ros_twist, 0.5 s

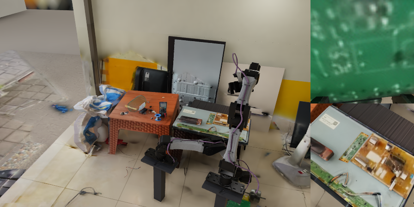R 392 -93 351, 54 52 -67, 69 -72 0, 89. L 232 -202 -336, 1 4 -100, -7 100 4, 47. Camera -1042 -399 1039, 74 45 -49, 52 -85 0

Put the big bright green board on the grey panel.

right_twist: {linear: {x: 0.000, y: 0.000, z: 0.000}, angular: {x: 0.00, y: 0.00, z: 0.00}}
right_gripper: {position: 0.090}
left_twist: {linear: {x: -0.004, y: 0.001, z: -0.001}, angular: {x: -0.01, y: 0.00, z: 0.00}}
left_gripper: {position: 0.047}
